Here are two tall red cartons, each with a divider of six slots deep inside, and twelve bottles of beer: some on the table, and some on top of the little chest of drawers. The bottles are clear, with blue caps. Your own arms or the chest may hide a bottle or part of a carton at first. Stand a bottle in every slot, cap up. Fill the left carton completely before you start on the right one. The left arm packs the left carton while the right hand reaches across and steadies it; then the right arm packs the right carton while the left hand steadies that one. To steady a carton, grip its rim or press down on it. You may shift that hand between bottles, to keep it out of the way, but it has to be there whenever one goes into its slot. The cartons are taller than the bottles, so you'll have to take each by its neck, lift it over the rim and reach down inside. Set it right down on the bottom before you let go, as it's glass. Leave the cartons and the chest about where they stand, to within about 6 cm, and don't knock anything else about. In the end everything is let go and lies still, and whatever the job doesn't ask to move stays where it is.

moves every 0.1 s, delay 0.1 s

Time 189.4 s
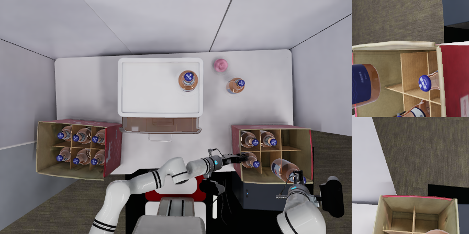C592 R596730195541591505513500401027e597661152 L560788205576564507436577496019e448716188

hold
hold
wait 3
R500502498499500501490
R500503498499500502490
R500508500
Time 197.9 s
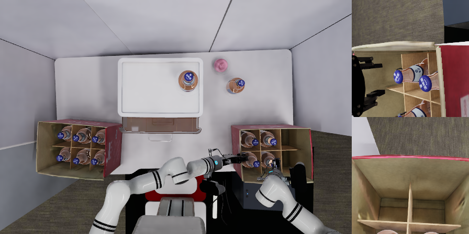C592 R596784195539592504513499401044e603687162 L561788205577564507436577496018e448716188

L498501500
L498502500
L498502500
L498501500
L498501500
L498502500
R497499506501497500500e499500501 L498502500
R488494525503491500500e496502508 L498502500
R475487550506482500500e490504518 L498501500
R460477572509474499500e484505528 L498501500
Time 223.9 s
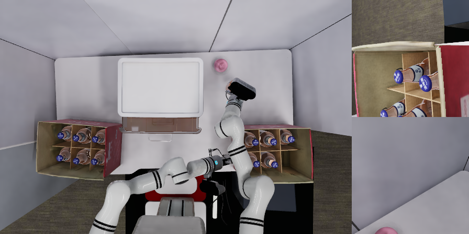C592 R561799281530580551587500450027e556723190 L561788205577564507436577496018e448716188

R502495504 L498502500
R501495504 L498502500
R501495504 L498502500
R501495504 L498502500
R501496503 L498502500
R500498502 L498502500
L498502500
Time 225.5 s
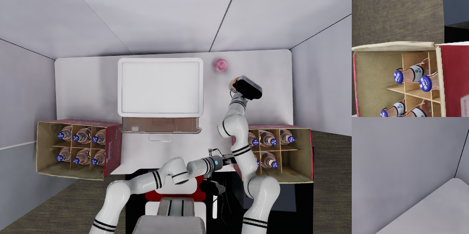C592 R567783282535579550579504439027e561712191 L561788205577564507436577496018e448716188

R538412477502522501490e523439503 L498502500
R542412460501524500490e523435496 L498502500
R544416445499525500490e523435488 L498502500
R544424433498526499490e520438482 L498502500
R541434427497526498490e517446478 L498502500
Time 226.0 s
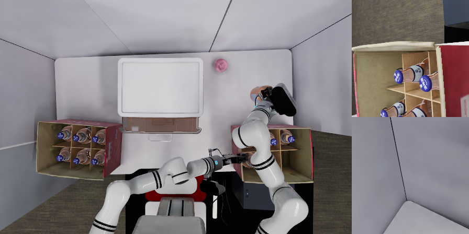C592 R586743260551580532547505412027e571684190 L561788205577564507436577496018e448716188

R533447430497522498490e514456477 L498502500
R524461442497518499490e511468480 L498502500
R516476463498511499490e506481487 L498502500
R507490484499505499490e502492495 L498502500
R502498495 L498502500
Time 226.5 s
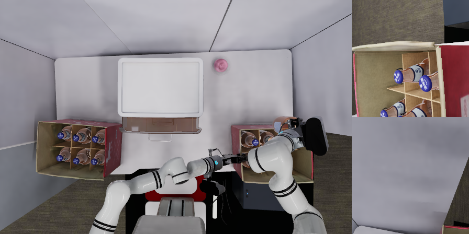C592 R596726238559579515525501403027e576669182 L561788205577564507436577496018e448716188

R501501496 L498502500
R502501496 L498502500
R502501496 L498502500
R502501496 L498502500
R502501497 L498502500
R501501498 L498502500
L498502500
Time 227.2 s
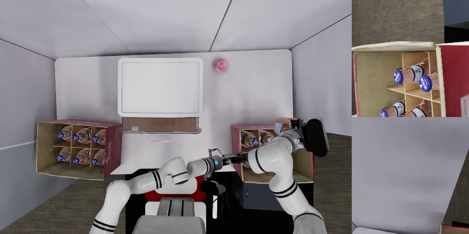C592 R597726237559579514524500403027e577668181 L561788205577564507436577496018e448716188

L498502500
L498502500
L498502500
L498502500
L498502500
R506501493500503501490e506499496 L498502500
R521505473501509502490e519496484 L498502500
R539507447501517502490e534492469 L498502500
R549507424500523501490e539488456 L498502500
R547505413499525499490e534486451 L498502500
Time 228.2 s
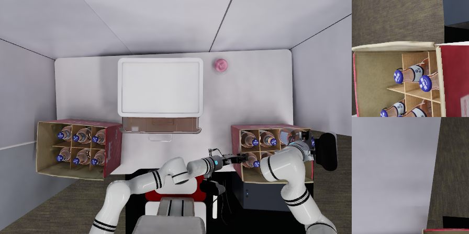C592 R609729219559581503503502400027e585666173 L561788205577564507436577496018e448716188

R537502418498521498490e524486454 L498502500
R523499444498514498490e514490468 L498502500
R509498476499506499490e505495486 L498502500
R501500496 L498502500
L498502500
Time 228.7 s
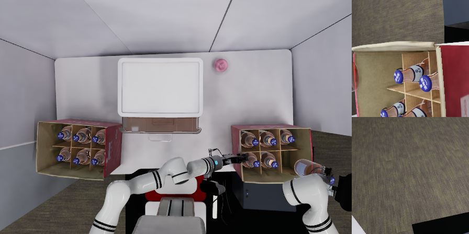C592 R619730196560579488482499402027e594662159 L561788205577564507436577496018e448716188

L498502500
L498502500
L498502500
L498502500
L498502500
L498502500
L498502500
L498502500
L498502500
L498502500
L498502500
R500501500501500501490 L499501500
R500503500502500502490 L500500500
R500508501
R500513501
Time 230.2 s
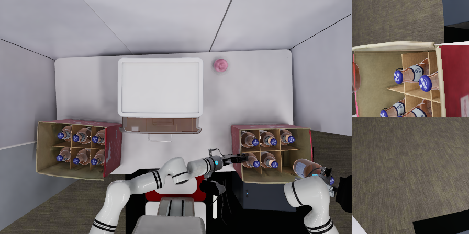C592 R619732196559580490481501402027e594662158 L561788205576564507436577496018e448716188

R500515500
R500516500
R500516501
R500516501
R500515501
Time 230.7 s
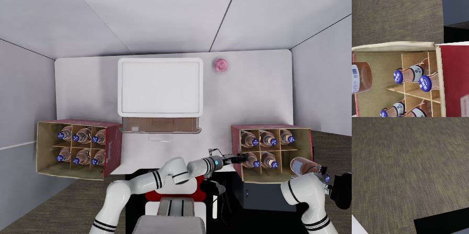C592 R619739196558581490481501402027e595663158 L561788205576564507436577496018e449716188

R500515500
R500512500
R500512500
R501514501
R500516501
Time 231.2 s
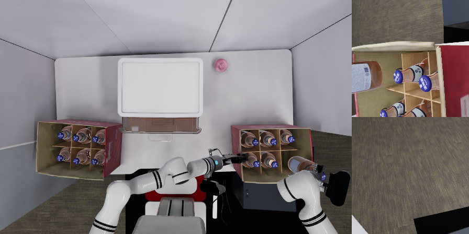C592 R619745196558581490481501402027e596666160 L561788205576564507436577496018e449715188

R499516500
R500516500 Le501494501
R500516500 Le502494501
R500516500
R499516500
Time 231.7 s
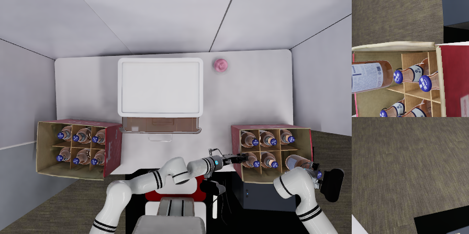C592 R619753196558581490481501402027e596669162 L561788205576564507436577496018e449714188

R500512500
R500512500
R500513500
R499516500
R499516500
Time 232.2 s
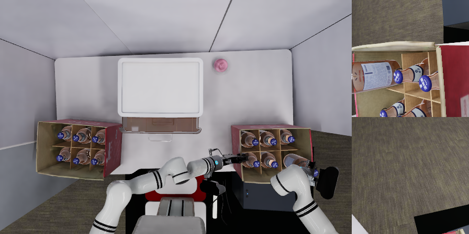C592 R619759196558581490481501402027e597672163 L561788205576564507436577496018e449714188

R500516500
R500516499
R500516499
R499516499
R499512500
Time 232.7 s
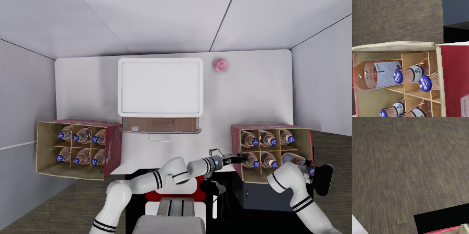C592 R619767196558581490481501402027e597676165 L561788205576564507436577496018e449714188

R500512500
R500514500
R500516499
R499516499
R500516499
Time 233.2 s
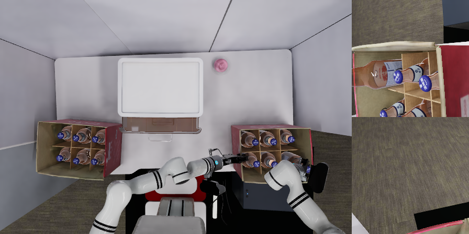C592 R619773196558581490482501402027e598680167 L561788205576564507436577496018e449714188

R500516499
R500516499
R500516499
R500512499
R500512499
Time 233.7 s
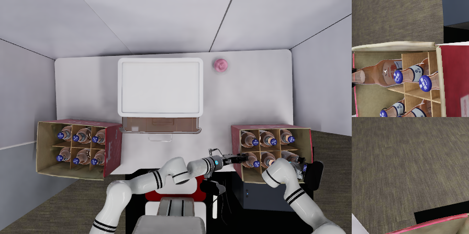C592 R619780196558581490482501402027e598685169 L561788205576564507436577496018e449714188

R500513499
R500516499
R499516499
R500516499
R500516499
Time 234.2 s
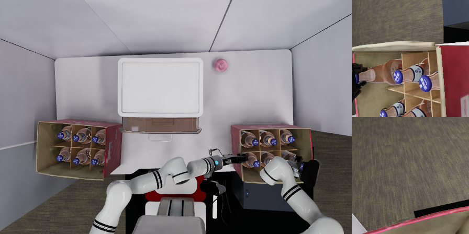C592 R619787196558581490482501402027e597689171 L561788205576564507436577496018e449714188

R500516499
R499516498
R499512498
R500512498
R501514499
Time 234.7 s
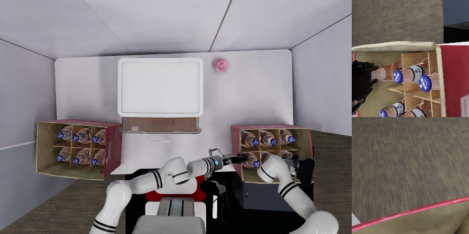C592 R619794196558581490482501402027e597694172 L561788205576564507436577496018e449714188

R500512499
R499510498e501513499
R500509499e501513498
R501508498
R500507497
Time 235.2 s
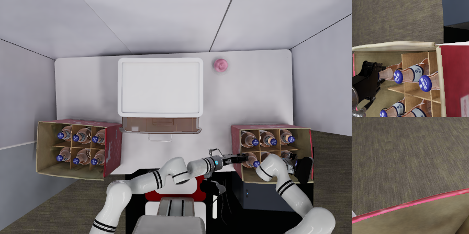C592 R619799196558581490482501402027e597699172 L561788205576564507436577496018e449714188

R500504498499500500519
R501502498499500500519
R500501498499500500516
R497503498
R497503498
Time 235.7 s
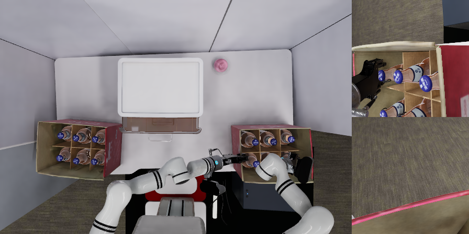C592 R620799196559580490482501402044e597700172 L561788205576564507436577496018e449714188

R496504499
R496503499
R498496499 L500500500500500500527
R499489500 L500500500500500500527
R500484501 L500500500500500499523
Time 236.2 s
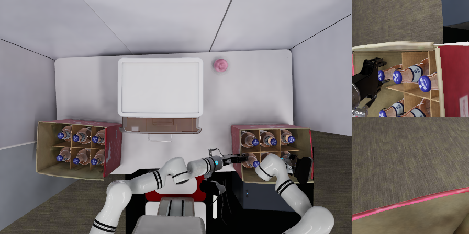C592 R619798196558580489482500402044e597699172 L560789205575566507434575496038e449714188

R500484501 L503495502500499498506
R501484501 L502497501e502495501
R501484501 L502497501
R500484501 L501498501
R500484501
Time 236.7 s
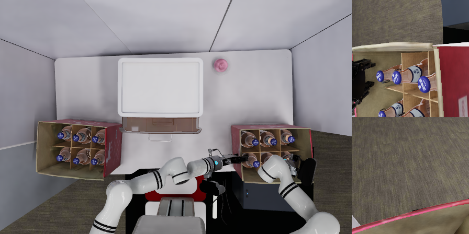C592 R619790196558580489482500402044e598693171 L560788205576564507436576496044e449713188

R500488501
R500488501 L497495500
R500486500 L495489499
R500484501 L494486501
R500484501 L494486501
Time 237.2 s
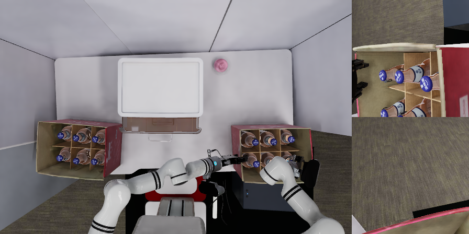C592 R619784196558580489482500402044e598689169 L559785205576564507436577495044e448709190

R500484501 L494487501
R501484500 L494486500
R500484500 L493487501
R500484501 L493486501e490492504
R500489501 L496491501e492498502
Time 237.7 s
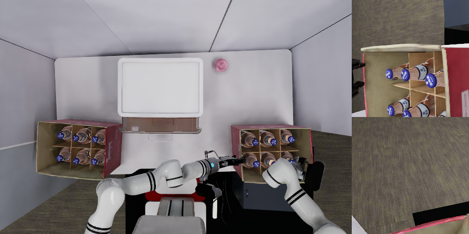C592 R619776196558580489482500402044e598684168 L556778204576564507436577495044e445703192

R500495501 L498498501
hold
hold
hold
hold
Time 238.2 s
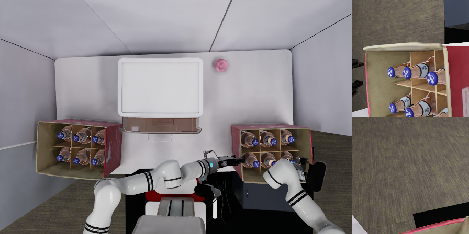C592 R619775196559580490482500402044e598683168 L555777205576564507436577496044e443703192

hold
hold
hold
hold
hold
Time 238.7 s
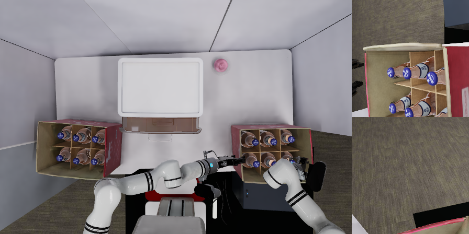C592 R619775196558580490482500402044e598683168 L555777205576564507436577496044e443703192

hold
hold
hold
hold
hold
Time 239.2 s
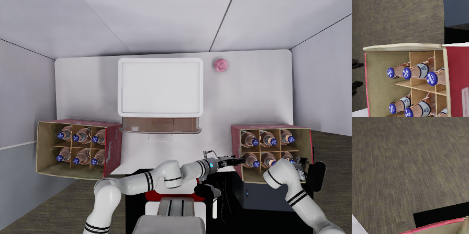C592 R619775196558580490482500402044e598683168 L555777205576564507436577496044e443703192

done
